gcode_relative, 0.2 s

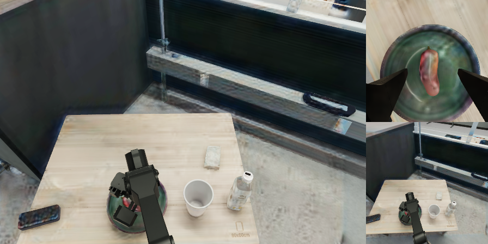R 422 161 82, 24 30 -92, 89 -45 8, 86. Camera 99 37 841, 65 -6 -76, -7 -100 3

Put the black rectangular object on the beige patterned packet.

G91 G1 X-0.6 Y-0.7 Z11.7 A0.0 B0.0 C0.0 S85.6
